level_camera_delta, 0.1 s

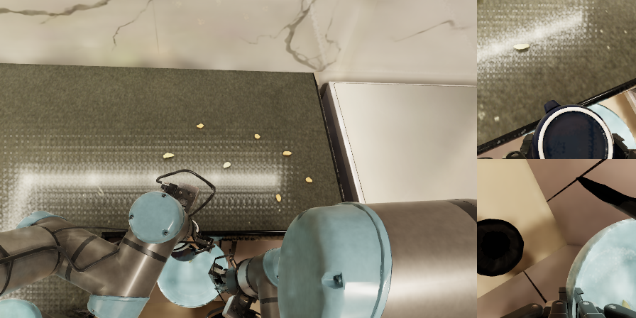R 42 921 256, -33 93 15, -84 -36 40, 8. L -47 805 326, 9 96 27, 94 0 -33, 74. Camera 849, 7 82 56, 100 -9 0

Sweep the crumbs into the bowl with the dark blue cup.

R500500500500500500492 L499499500500500500460
